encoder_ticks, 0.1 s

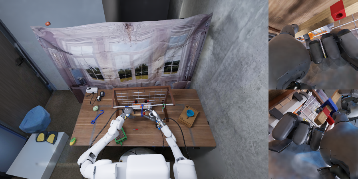R joints -53 -18 -16 -70 -3 44 11, 540 -35 195, 13 98 -15, -99 11 -13, 24, tips -49 -150 230, -47 -182 231, -17 -147 130, 6 -146 128, 25 -145 122. L joints 44 46 34 -125 36 27 -26, 536 62 176, 9 -25 -97, 100 6 7, 16, tips -75 152 217, -76 177 217, -37 148 124, -17 150 124, 3 154 118. Camera -89 39 1346, 63 2 -77, 0 -100 -3
1448,1847,1870,1251,2017,2546,2177,24,-49,-150,230,-47,-182,231,-17,-147,130,6,-146,128,25,-145,122,2548,2568,2438,630,2459,2361,1749,16,-75,152,217,-76,177,217,-37,148,124,-17,150,124,3,154,118

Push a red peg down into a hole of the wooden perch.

1468,1806,1868,1227,2070,2492,2272,31,-49,-149,230,-48,-184,232,-17,-147,130,6,-146,128,25,-145,122,2548,2568,2438,630,2459,2360,1749,0,-75,152,217,-76,177,217,-37,148,124,-17,150,124,3,154,118
